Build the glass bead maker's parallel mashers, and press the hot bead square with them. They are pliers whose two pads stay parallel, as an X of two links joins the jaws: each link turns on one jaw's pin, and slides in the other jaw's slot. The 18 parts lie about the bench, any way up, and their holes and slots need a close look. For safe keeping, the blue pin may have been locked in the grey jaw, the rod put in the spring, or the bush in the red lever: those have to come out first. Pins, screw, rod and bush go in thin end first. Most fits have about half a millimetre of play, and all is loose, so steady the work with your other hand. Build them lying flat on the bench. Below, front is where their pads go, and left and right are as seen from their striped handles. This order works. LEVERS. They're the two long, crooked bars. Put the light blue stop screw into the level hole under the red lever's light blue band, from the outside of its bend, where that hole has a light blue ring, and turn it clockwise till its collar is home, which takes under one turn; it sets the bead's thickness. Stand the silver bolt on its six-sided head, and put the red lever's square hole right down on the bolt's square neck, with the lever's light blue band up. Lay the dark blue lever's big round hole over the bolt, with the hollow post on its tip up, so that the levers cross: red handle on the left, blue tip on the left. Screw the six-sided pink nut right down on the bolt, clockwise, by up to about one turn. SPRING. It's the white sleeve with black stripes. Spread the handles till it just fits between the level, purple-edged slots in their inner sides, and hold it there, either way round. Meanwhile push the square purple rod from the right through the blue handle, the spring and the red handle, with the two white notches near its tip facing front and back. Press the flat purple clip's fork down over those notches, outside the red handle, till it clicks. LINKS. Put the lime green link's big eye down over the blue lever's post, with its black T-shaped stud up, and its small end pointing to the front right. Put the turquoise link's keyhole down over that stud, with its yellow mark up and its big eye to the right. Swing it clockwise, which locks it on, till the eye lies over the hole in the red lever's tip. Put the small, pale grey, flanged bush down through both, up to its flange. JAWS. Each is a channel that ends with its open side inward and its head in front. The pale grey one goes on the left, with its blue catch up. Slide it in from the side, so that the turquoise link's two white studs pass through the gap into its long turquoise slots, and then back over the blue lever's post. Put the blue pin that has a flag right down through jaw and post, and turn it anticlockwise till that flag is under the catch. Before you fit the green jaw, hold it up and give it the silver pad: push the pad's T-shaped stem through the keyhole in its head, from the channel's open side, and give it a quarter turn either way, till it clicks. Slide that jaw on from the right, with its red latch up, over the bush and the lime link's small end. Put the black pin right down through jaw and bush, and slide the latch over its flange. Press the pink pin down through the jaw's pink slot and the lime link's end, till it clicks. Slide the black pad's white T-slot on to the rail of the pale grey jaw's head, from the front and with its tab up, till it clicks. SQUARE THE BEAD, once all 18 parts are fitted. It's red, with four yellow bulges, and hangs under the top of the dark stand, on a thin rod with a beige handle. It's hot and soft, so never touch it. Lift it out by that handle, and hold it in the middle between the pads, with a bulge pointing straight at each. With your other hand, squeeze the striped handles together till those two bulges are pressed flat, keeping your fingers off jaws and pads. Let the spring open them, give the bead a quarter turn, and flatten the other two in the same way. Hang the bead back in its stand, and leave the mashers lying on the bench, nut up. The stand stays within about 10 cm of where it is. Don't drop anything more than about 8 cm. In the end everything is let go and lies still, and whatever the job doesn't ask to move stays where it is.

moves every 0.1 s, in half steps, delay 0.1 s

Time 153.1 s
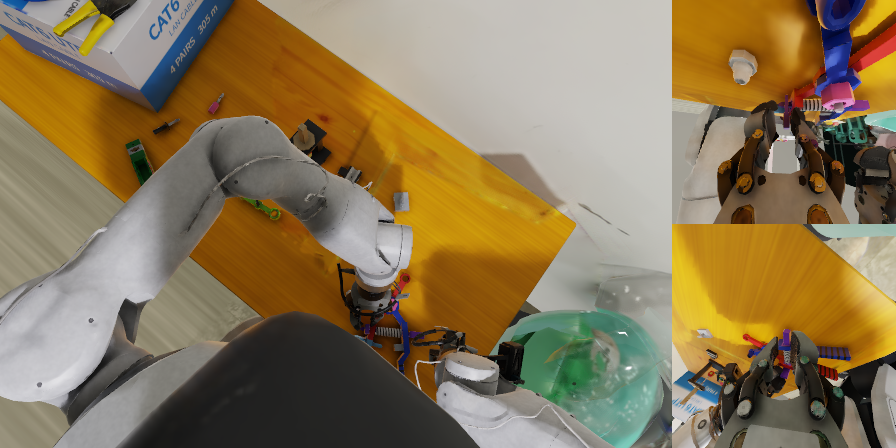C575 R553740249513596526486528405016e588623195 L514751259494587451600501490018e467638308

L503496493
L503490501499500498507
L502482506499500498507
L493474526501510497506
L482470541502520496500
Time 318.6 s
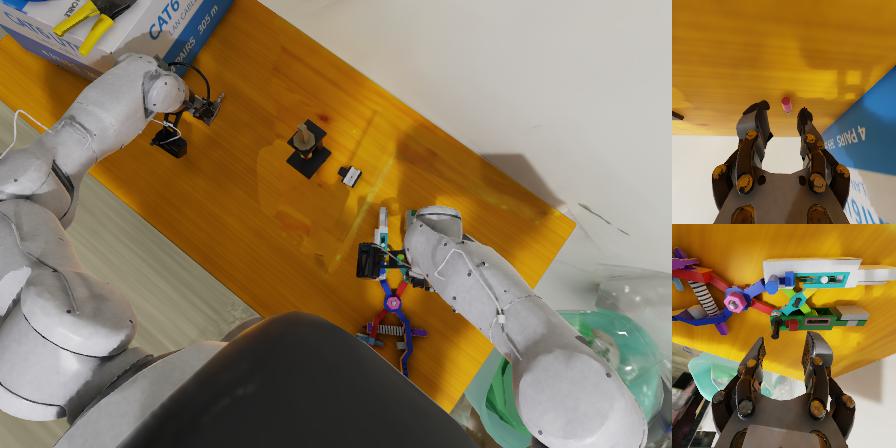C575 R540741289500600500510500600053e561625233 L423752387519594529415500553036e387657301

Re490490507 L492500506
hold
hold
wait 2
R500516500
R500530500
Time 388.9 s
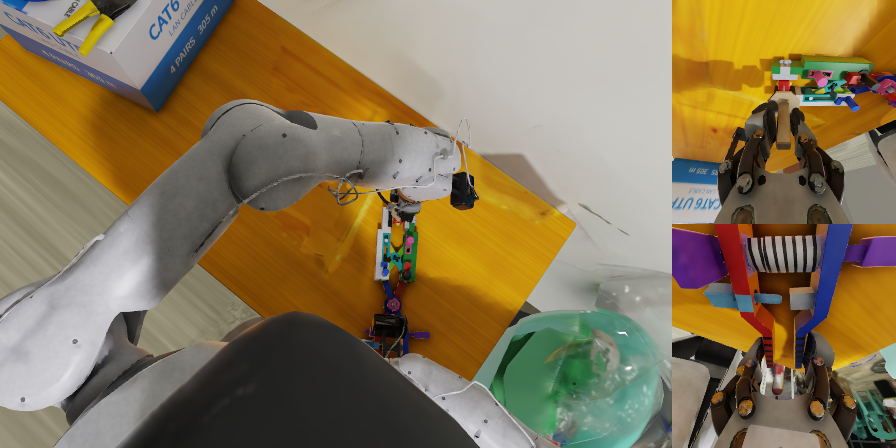C575 R527758232500600501600500491054e583658193 L534735318498600499493499400016e476621302

R500498500500502500487
R500498500500500500490
R500500500500500500487
R500500500500500500490
R500500500500500500486
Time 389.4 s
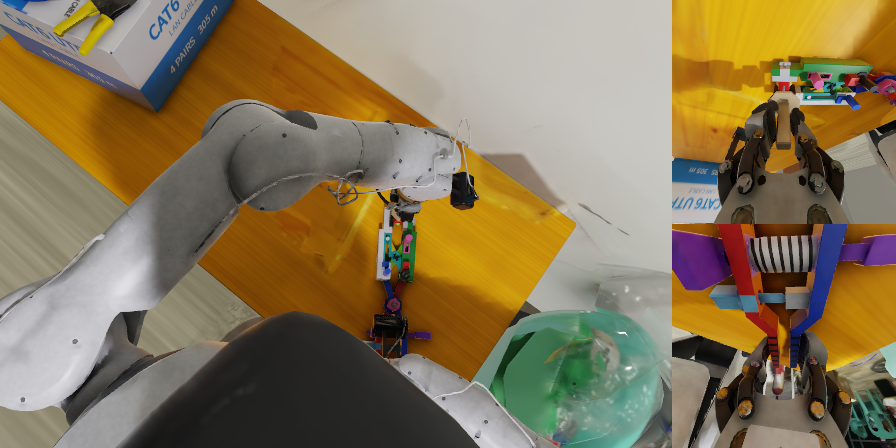C575 R527758232500600501600500491040e583658193 L534735318498600499493499400016e476621302

R500500500500500500486
R500500500500500500487
hold
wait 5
R500500500500500500508
hold
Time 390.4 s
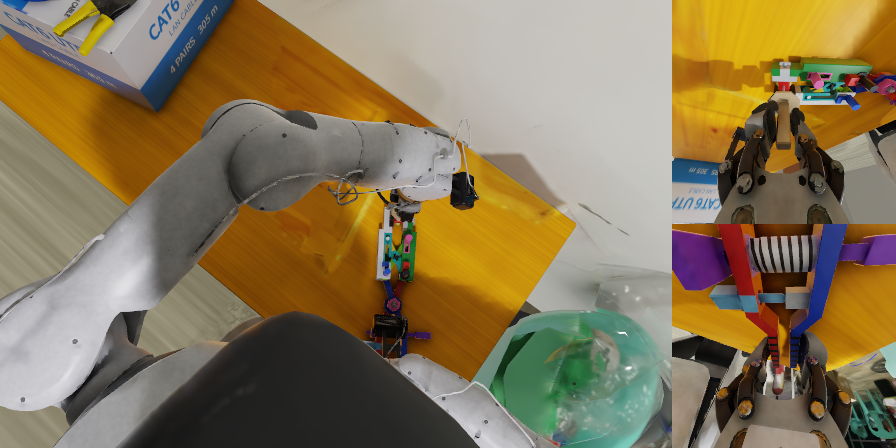C575 R527758232500600501600500491039e583658193 L534735318498600499493499400016e476621302

R500500500500500500514
R499500503500500500509
R501500502500500500515
R499502503500500500510
R499502503500500500518
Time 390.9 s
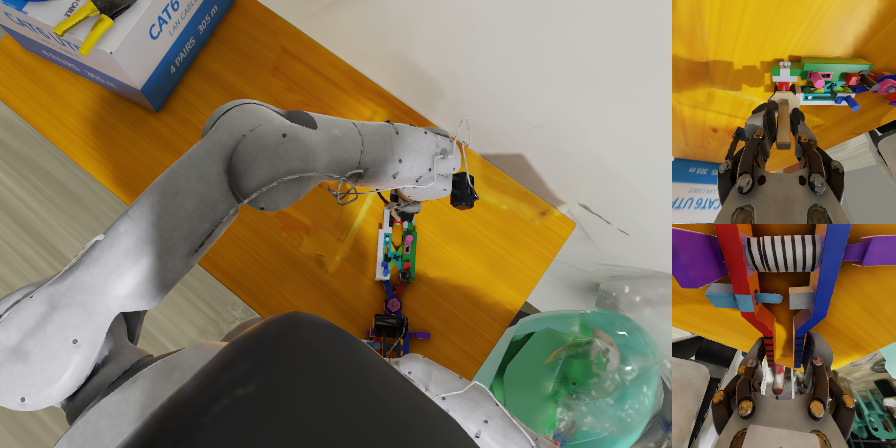C575 R527758232500600501600500491056e583658193 L534735318498600499493499400016e476621302

R499502503500500500512
R499502503500500500518
R499502503500500500512
R498502501500500500519
R497502499501500502513
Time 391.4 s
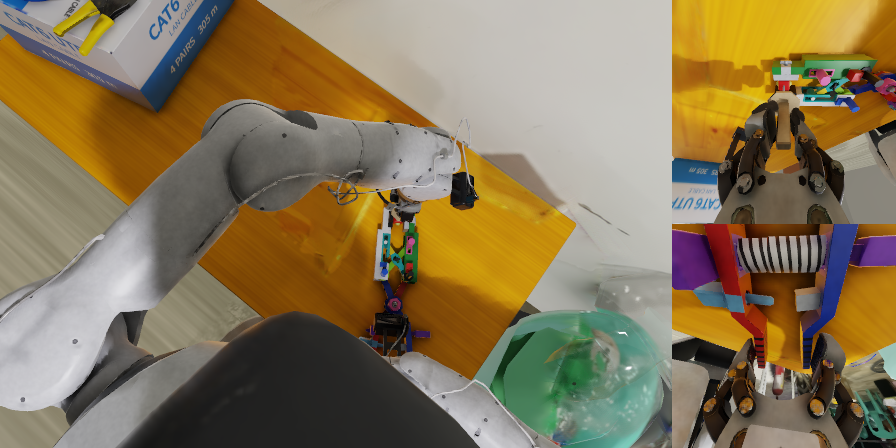C575 R527758233501600501600499491083e583658193 L534735318498600499493499400016e476621302

R497500499501500502507
hold
hold
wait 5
L501500497500490500490
L502500496501482497490
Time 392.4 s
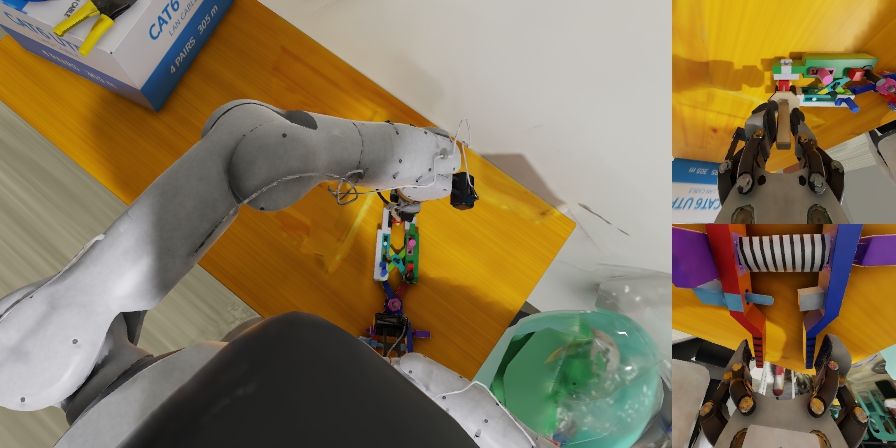C575 R527759233500600501600500491093e583658193 L534735318499600499495499400016e476621302

L501500497500442500490
L500498500500404500490
L501500502500394500490
L500502500500396500490e470532527
L502500499499396498490e464540529
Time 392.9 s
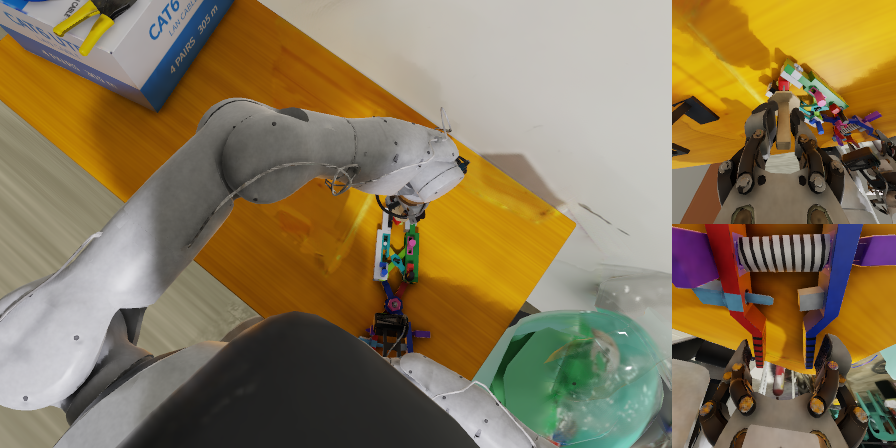C575 R527759233500600501600500491093e583658193 L534735318499600500561501421016e474623304

L503500491495392496490
L502502492497426499490
L501502494497456499490
L503500498497464499490
L500500500498464501490
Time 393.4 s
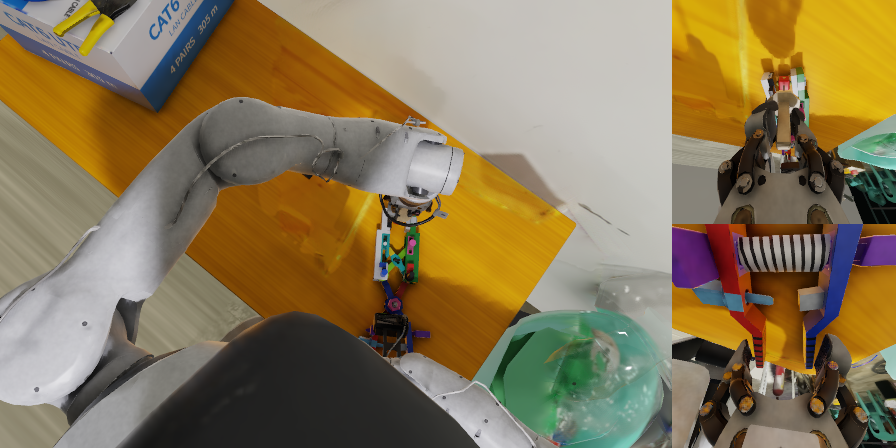C575 R527759233500600501600500491093e583658193 L534735317501600499598499480016e467631309

L500500500500478500490e508488497
L498498508
L501498504
L499500503
hold
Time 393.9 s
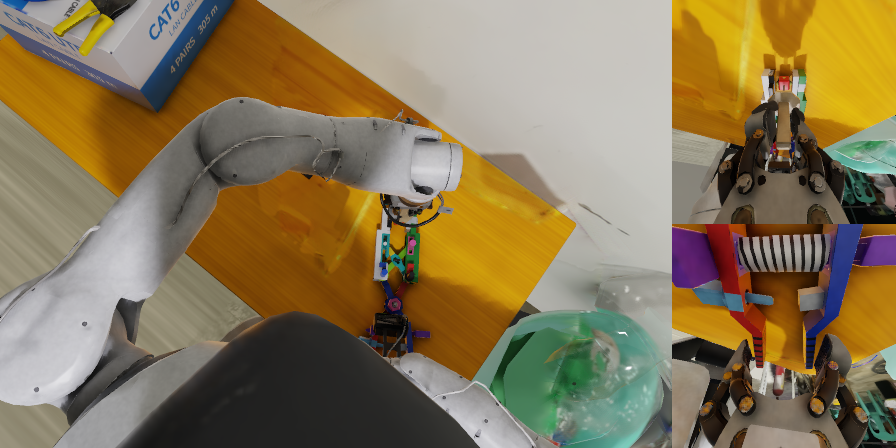C575 R527759233500600501600500491093e583658193 L534735316501600499600499493016e467631309

hold
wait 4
R502500499500500500492
R502500499500502500492
R502500499499502498487
R501500497499502498491
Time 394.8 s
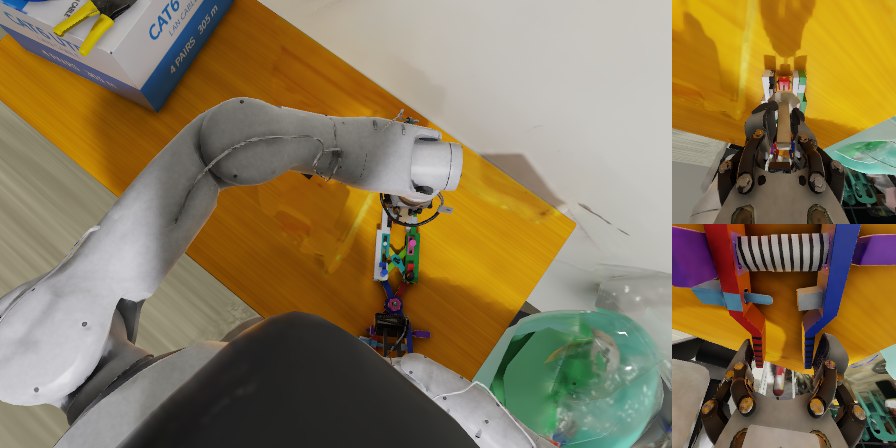C575 R527759233500600501599500490085e583658192 L534735317501600499600499493016e467631309

R499500498500500500487
R499500498500500500491
R501500497500500500488
R501500497500500500492
R501498497500500500488
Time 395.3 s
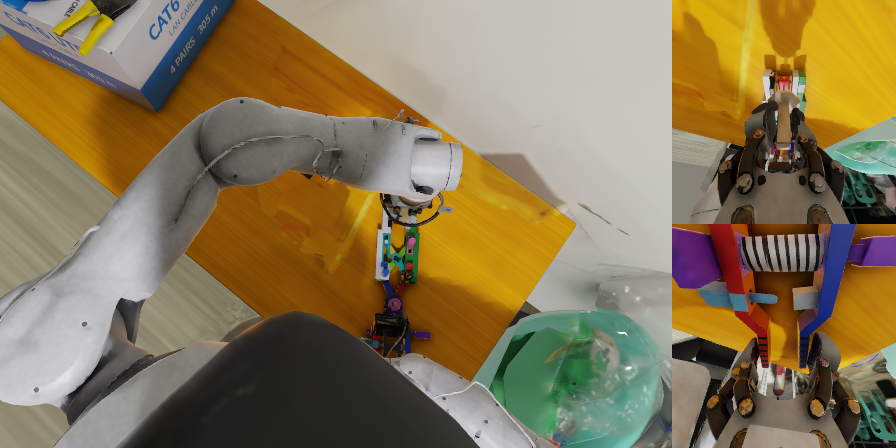C575 R527758232500600501599500490069e583658192 L534735317501600499600499493016e467631309

R501498497500500500491
R501498497500500500488
R501498497500500500491
R501498497500500500487
R502500499500500500491
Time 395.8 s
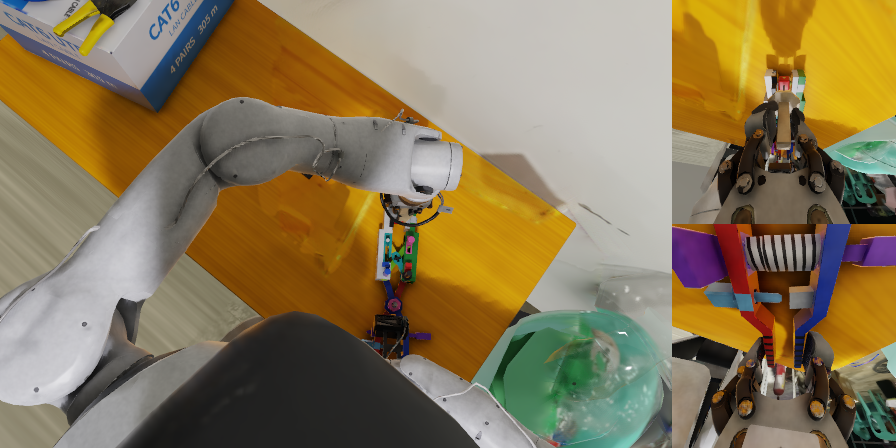C575 R527758232500600501599500490053e583658192 L534735317501600499600499493016e467631309

R500500500500500500488
R500500500500500500491
R500500500500500500487
R500500500500500500490
R500500500500500500486
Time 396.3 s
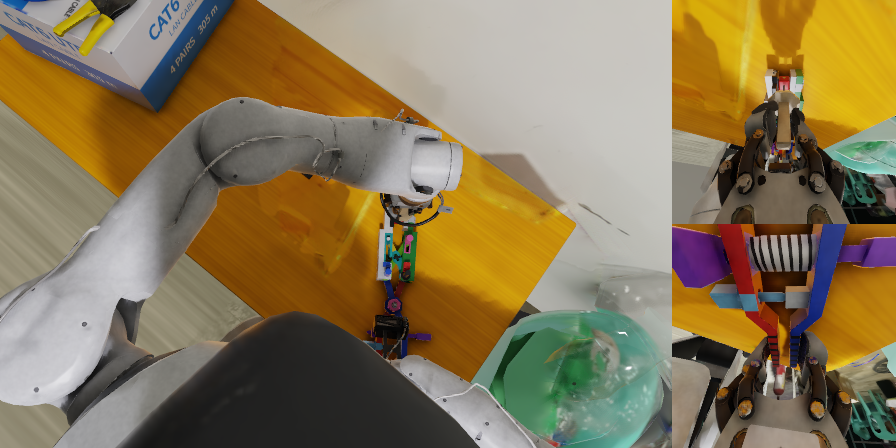C575 R527758232500600501599500490040e583658192 L534735317501600499600499493016e467631309

R500500500500500500486
R500500500500500500487
hold
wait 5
R500500500500500500508
hold
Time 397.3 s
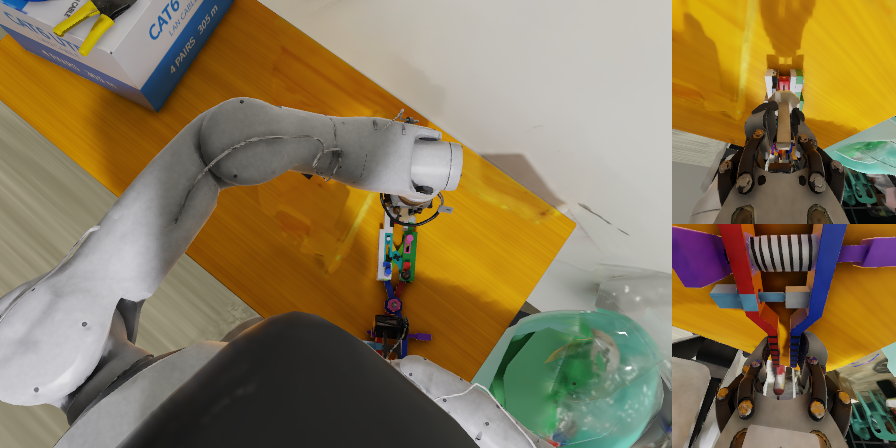C575 R527758232500600501599500490039e583658192 L534735317501600499600499493016e467631309

R500500500500500500514
R500500500500500500509
R501500502500500500515
R501500502500500500510
R501502502500500500518
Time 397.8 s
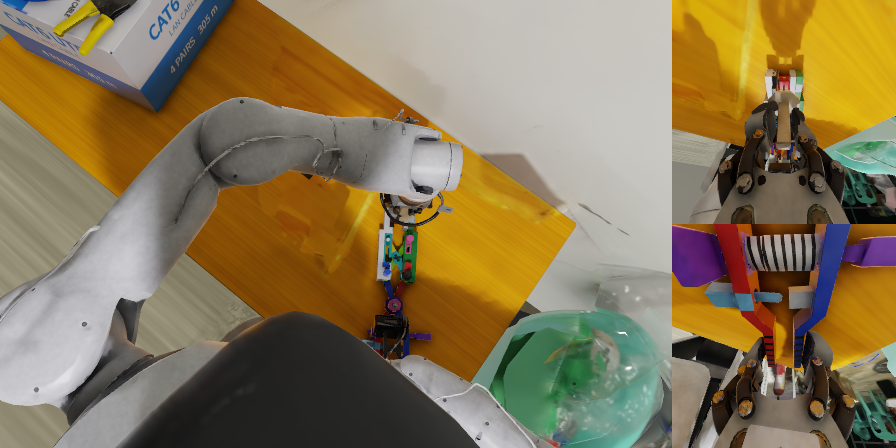C575 R527758232500600501599500490056e583658192 L534735317501600499600499493016e467631309

R499502503500500500512
R499502503500500500518
R499502503500500500513
R499502503500500500519
R497500502500500500513
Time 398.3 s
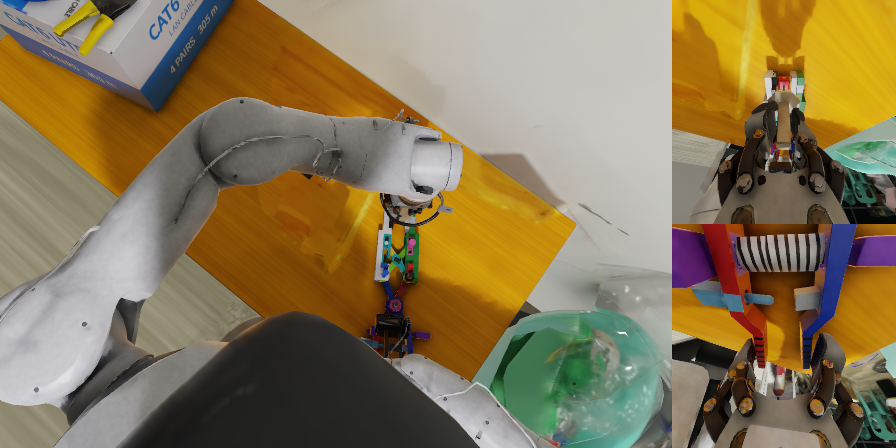C575 R528759232500600501599500489083e583658192 L534735317501600499600499493016e467631309

R496500501500500500507
hold
hold
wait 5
R500476500 L501488497497502502490
R500454500 L501476494495504503490
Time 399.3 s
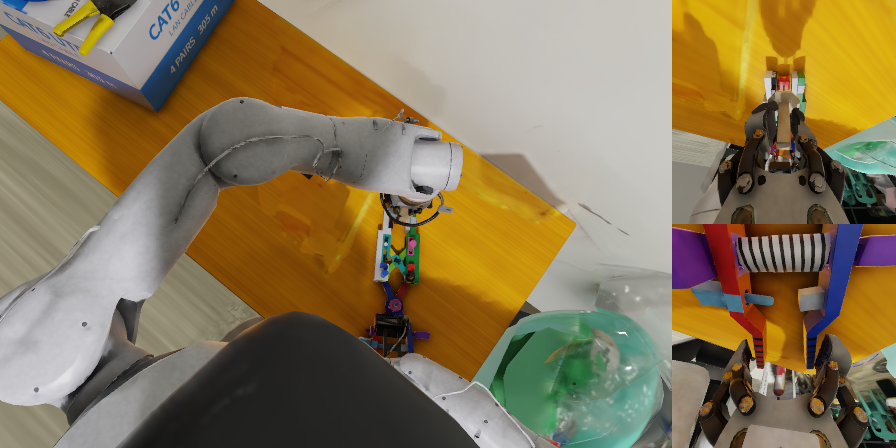C575 R527758232500600501599500489093e583658193 L534735316500600498600500493016e467630309

R503442505 L505462504
R503440505 L502454506e504452499
R501452533500504500481 L501456504
R498464559500508500481 L501460509
R498474562503508498488e492460556 L501470504
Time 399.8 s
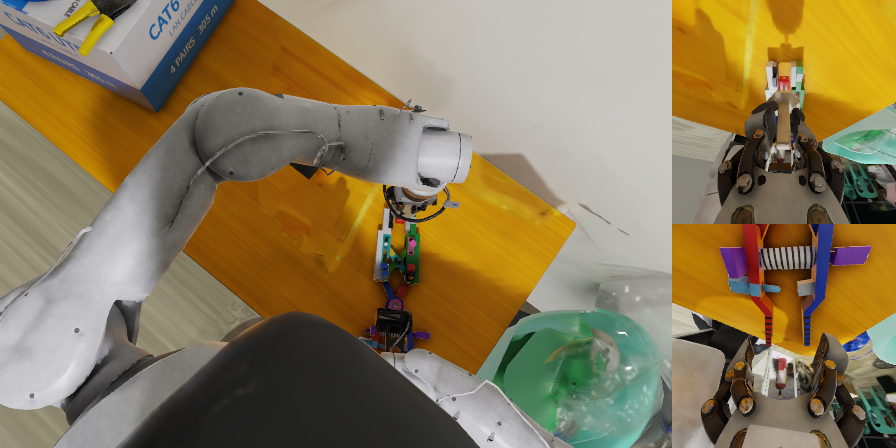C575 R526746235499600499599501488081e585651195 L535726315499600496600501491016e468622309

R499478563503510498476e484430580 L489468512e498456497
R507478568501508494478e480448567 L477464520e492446498
R505478569502508496487 L476462528
R499478566503508498483 L465466533502502499490
R496478565502510499485 L452470540
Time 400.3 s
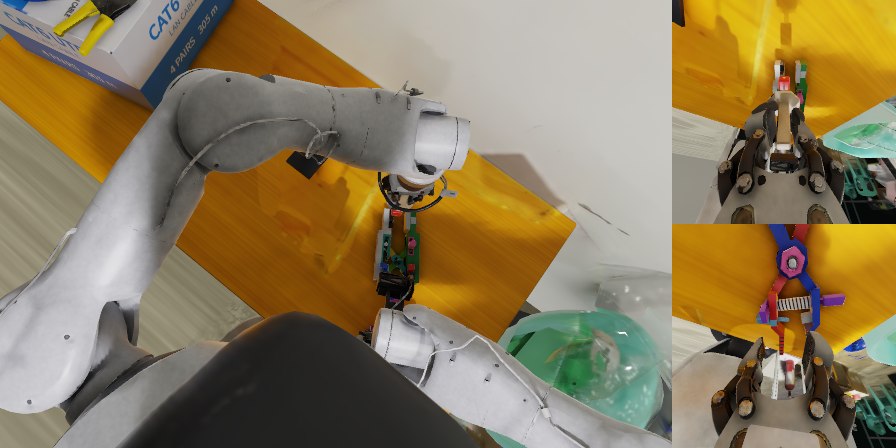C575 R524740251500600500598501479051e581640210 L531718318499600496600501490016e466612309

R495478568502510499491 L445470547e467448505
R500486543502506499500 L468480528e493456490
R501490533502504499500 L463480534503502501490
R498488533499506498500e481474529 L452480537
R497484543500506500500e477468534 L441476549
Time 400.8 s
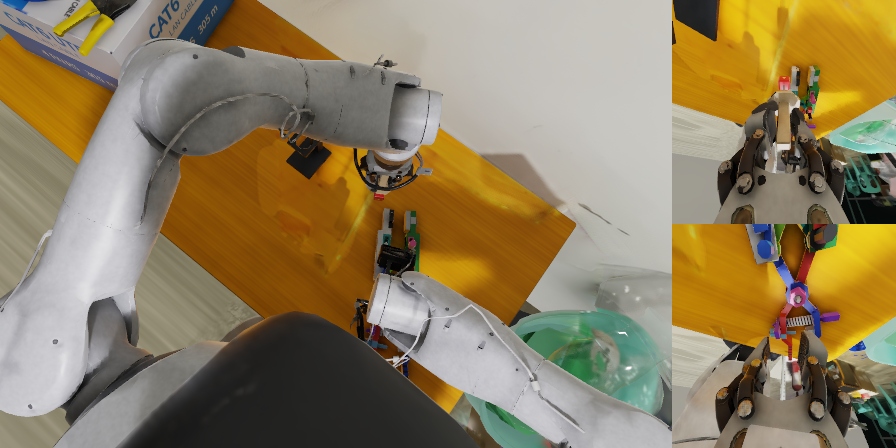C575 R523736263500600501596501473040e577638217 L520712326500600496599500489016e460602310

R506490530 L466484528e489472495
R507498510 L466486528501502502490e493472493
R503502498 L451484538
R503502498e491476511 L440480550
Re488470515 L465488531
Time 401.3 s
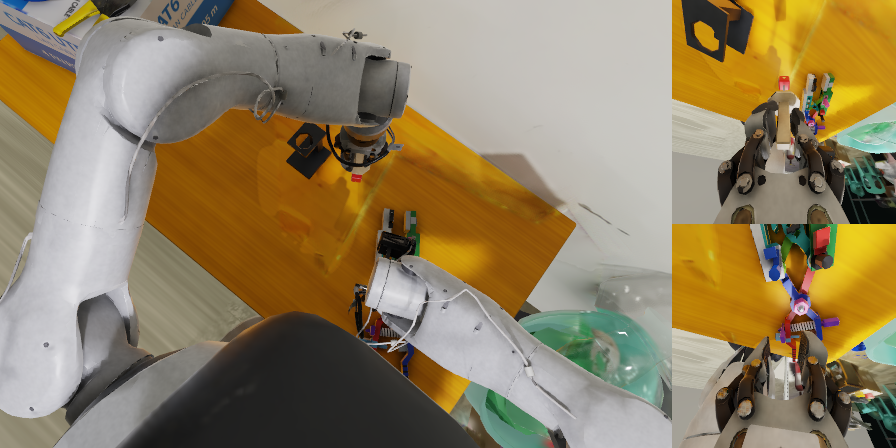C575 R522734267499600501596501471040e574634221 L508708335499600496599501487016e453596311

R508500502 L465490531500500500490
L452490537499504498490
L439488548
Re484464516 L464492529
Re482458519 L464496529
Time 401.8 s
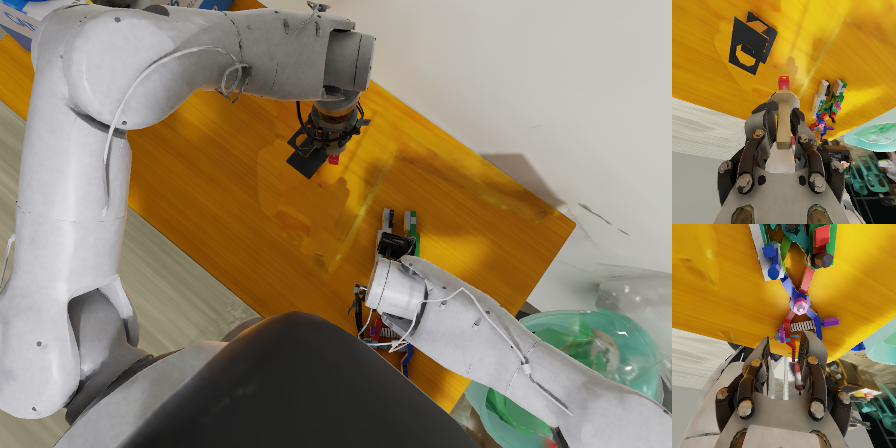C575 R522735267499600501596501471040e573631222 L497706344499600496599501486016e445594313

R509498503 L456496535
L451496538503500501490
L463496532
Re480464516 L481498518
Re475460519 L482498517
